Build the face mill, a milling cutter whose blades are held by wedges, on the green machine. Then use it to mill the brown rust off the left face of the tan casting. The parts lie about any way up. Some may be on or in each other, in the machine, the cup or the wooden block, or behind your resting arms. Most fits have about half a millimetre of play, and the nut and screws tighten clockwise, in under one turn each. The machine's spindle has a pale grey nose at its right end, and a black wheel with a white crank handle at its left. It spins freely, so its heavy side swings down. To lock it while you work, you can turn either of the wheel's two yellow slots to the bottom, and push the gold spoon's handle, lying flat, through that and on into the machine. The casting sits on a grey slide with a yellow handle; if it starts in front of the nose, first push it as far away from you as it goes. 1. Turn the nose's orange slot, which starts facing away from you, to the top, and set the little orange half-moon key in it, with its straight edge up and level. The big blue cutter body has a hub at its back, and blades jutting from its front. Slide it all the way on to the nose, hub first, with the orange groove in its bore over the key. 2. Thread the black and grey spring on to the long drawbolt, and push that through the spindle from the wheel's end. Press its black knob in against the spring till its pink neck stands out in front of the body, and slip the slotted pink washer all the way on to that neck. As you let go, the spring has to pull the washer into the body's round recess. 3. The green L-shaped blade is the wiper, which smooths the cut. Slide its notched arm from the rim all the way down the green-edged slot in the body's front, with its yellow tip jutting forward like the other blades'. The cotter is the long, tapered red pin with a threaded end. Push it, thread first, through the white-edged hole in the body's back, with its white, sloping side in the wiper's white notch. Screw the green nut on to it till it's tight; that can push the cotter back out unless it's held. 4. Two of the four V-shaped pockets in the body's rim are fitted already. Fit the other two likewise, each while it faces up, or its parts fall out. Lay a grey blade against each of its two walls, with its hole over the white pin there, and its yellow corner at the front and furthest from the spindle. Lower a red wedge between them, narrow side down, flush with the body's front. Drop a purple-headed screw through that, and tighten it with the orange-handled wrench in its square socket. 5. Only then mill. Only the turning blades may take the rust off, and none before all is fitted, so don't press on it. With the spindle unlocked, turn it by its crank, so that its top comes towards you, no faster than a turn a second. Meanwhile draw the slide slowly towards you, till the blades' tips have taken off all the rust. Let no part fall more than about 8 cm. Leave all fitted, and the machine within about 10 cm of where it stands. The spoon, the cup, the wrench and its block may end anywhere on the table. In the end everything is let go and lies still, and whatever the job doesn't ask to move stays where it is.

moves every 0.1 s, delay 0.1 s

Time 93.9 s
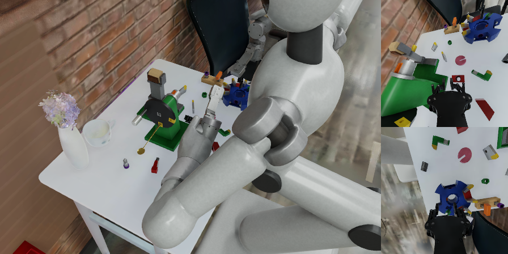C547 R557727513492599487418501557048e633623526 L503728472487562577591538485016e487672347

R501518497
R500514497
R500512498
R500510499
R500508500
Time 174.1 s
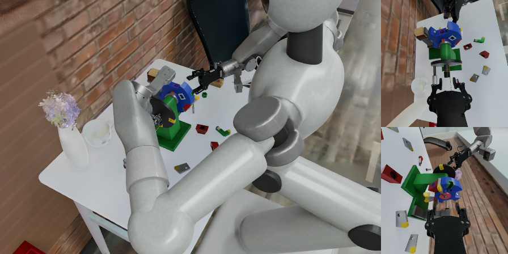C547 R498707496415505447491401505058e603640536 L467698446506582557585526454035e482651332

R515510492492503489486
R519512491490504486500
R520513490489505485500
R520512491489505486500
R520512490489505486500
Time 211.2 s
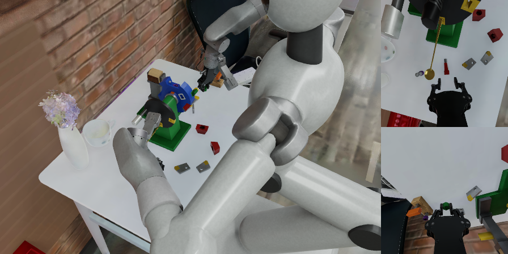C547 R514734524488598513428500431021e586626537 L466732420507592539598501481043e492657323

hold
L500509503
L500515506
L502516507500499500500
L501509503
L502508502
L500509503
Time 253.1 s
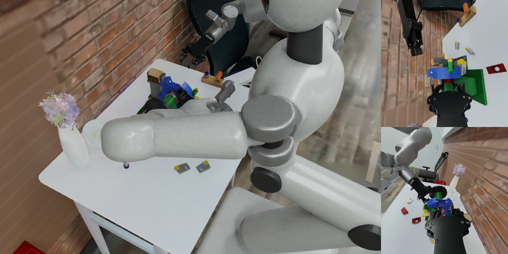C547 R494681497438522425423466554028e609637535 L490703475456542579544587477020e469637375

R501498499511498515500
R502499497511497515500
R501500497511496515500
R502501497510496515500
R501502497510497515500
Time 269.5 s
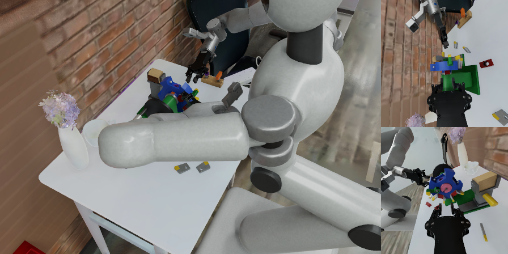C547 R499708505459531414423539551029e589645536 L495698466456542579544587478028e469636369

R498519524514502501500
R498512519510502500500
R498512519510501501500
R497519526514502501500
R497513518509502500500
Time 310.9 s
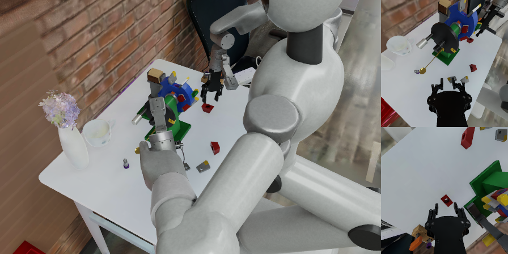C547 R519733503488597481413480455051e596632538 L480709424495576565597489519028e498628310

R499498495510485504500
R500498495511486503500
R500498495511485503500
R499498495510485503500
R500498496511485503500
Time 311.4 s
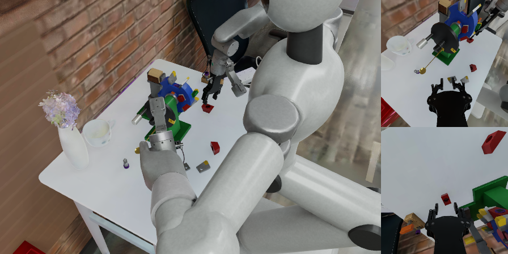C547 R519731502484599499432488428051e593631538 L480709424495576565597489519028e498628310

R500499495511485503500
R500499494510485503500
R500499496509488502500e497504500
R501499496507490502500e498504500
R501501495503495501500
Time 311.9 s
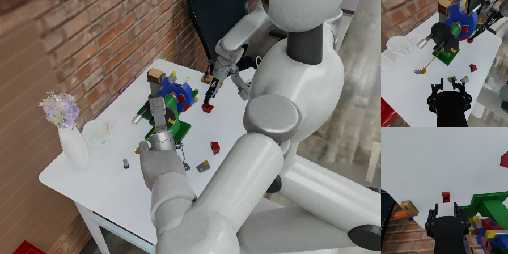C547 R518730502478597512449499414051e590631538 L480709424495576565597489519028e498628310

R502501497
hold
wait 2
R499509500
R497517501
R497518502
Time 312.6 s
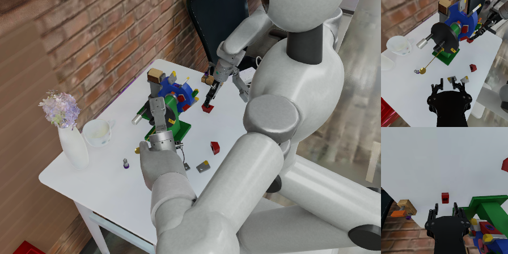C547 R518734501477596513452500412051e589632537 L480709424495576565597489519028e498628310

R499510501
R499508501
R498509502
R498510502
R498509501
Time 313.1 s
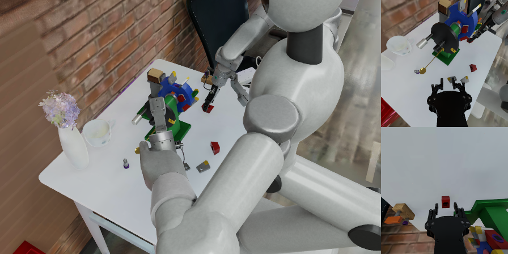C547 R517738501477597513452500412051e587634537 L480709424495576565597489519028e498628310

R498507501
R498507501
R498507501
R499506501
R499504501500500500460
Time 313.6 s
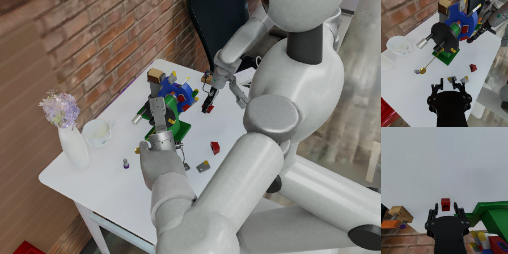C547 R516741502477597513452500412051e585635537 L480709424495576565597489519028e498628310

R499502501500500500460
R500501501500500500461
R500501501500500500474
R500501500500500500474
R500501500500500500474
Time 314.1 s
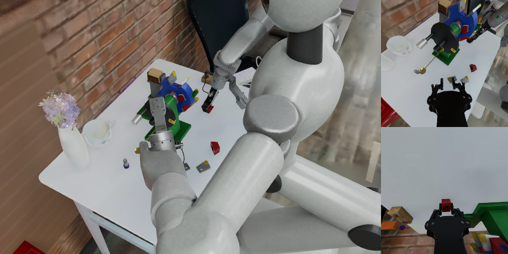C547 R516742502477597513452500412026e585635537 L480709424495576565597489519028e498628310

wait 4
R500495501
R500489502
R499478502
R498472501
R497481500
R497492500
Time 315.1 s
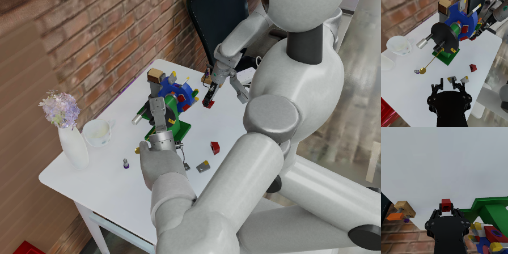C547 R516734502478597512452500412026e587633537 L480709424495576565597489519028e498628310

R499498500
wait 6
R497486501
R494473503500500501490
R488457506501500503490
R486449507501500503490
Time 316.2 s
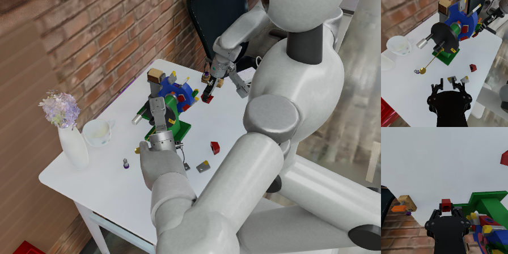C547 R515724503478597512452500412026e590629537 L480709424495576565597489519028e498628310

R483444507501500504490
R483444508502500504490
R482444507502500503490
R481444505502499503490
R474447497502499504490
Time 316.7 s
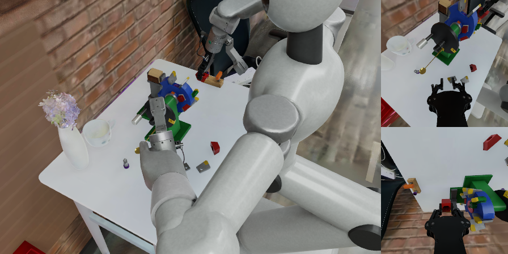C547 R508697505474596514453500412026e590620537 L480709424495576565597489519028e498628310

R470450489502500504490
R470467481502500504490
R471482477502499503490e466473489
R475490475e466471487
R477496479
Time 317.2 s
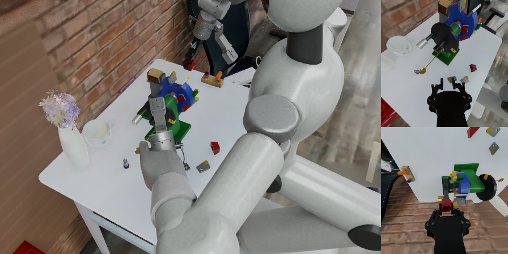C547 R495682496471594515453500412026e579611534 L480709424495576565597489519028e498628310

R482505481
R488510483
R491509486500500501490e484483488
R492507489e488479487
R493502494
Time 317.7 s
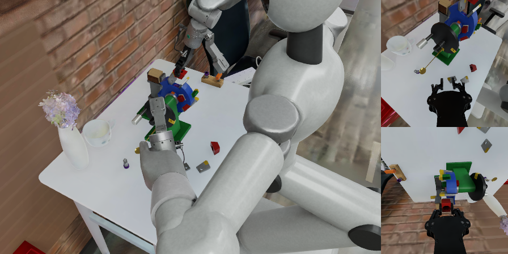C547 R489685488470594515453499412026e569605529 L480709424495576565597489519028e498628310

R494502495
R496504497e494487491
R497506498e494485491
R496504500
R497505499
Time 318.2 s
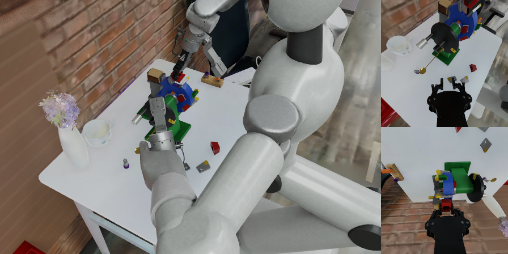C547 R487687486469594516453499412026e565599525 L480709424495576565597489519028e498628310

R497506499
R498504500e496492494
R499502500e498492495
R498499502
hold
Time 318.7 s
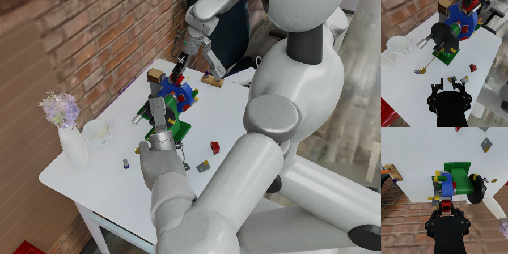C547 R487689485469594516453499412026e564597524 L480709424495576565597489519028e498628310

hold
R498502501
R498504500
R498507499
R498507499e494495494
R498507500501500500490e494493493
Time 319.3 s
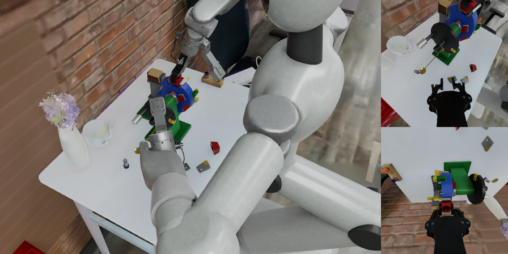C547 R486690485469594516453499412026e563598523 L480709424495576565597489519028e498628310

R498503501
R499503500
R499503500
R499504500
R499504500
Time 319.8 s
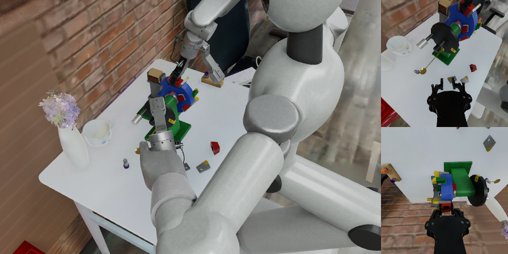C547 R486692485469594517453500412026e561596522 L480709424495576565597489519028e498628310

R499504500e497496496
R500500500
R500500500
hold
hold
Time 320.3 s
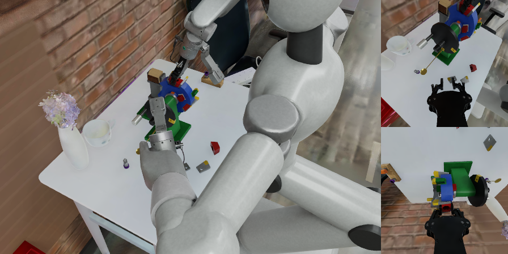C547 R485693485469593517453500412026e561595521 L480709424495576565597489519028e498628310

hold
R500500500500500500514
R500500500500500500508
R500500500500500500506
hold
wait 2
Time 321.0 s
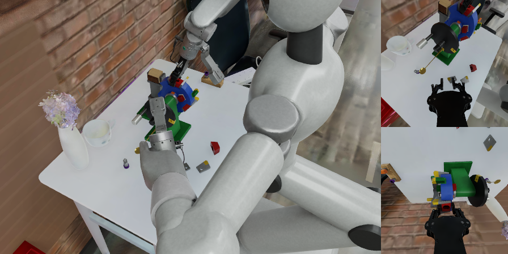C547 R485693485469593517453500412034e561595521 L480709424495576565597489519028e498628310

R502494499
R504487498
R507477496
R509471495
R505481497
R501493499
